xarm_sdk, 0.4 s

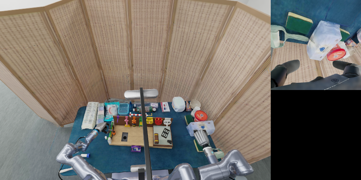R 310 -492 252, 41 -40 -82, 87 45 21, 63, tips -15 87 132, -23 144 135, -28 81 85, -45 82 78, -63 85 72. L 467 261 113, -8 -70 -71, 99 -11 -1, 10, tips -6 95 113, 14 112 143, 16 84 79, 34 90 74, 51 88 66. Camera -105 22 1252, 69 -2 -73, -5 -100 -2
right.set_servo_cartesian([310.1, -492.1, 251.9, 165.9, 32.3, 109.8])
right.set_gripper_position(513)
right.move_thumb(-15.3, 87.5, 131.5)
right.move_index(-22.8, 143.7, 134.8)
right.move_middle(-28.2, 81.5, 85.3)
right.move_ring(-45.0, 82.3, 77.6)
right.move_little(-63.1, 85.1, 72.5)
left.set_servo_cartesian([466.8, 261.3, 113.3, -179.4, 44.9, 84.3])
left.set_gripper_position(85)
left.move_thumb(-6.2, 95.1, 112.9)
left.move_index(14.3, 111.9, 143.1)
left.move_middle(16.2, 84.1, 79.2)
left.move_ring(34.1, 89.5, 73.6)
left.move_little(51.4, 87.7, 66.4)

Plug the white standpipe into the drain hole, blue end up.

right.set_servo_cartesian([310.0, -492.4, 251.9, 165.9, 32.3, 109.8])
right.set_gripper_position(551)
right.move_thumb(-15.3, 87.6, 131.4)
right.move_index(-22.9, 143.6, 134.8)
right.move_middle(-28.1, 81.5, 85.3)
left.set_servo_cartesian([466.0, 262.6, 113.8, -179.4, 44.8, 84.3])
left.set_gripper_position(184)
left.move_thumb(-5.9, 94.6, 114.5)
left.move_index(14.3, 114.2, 144.1)
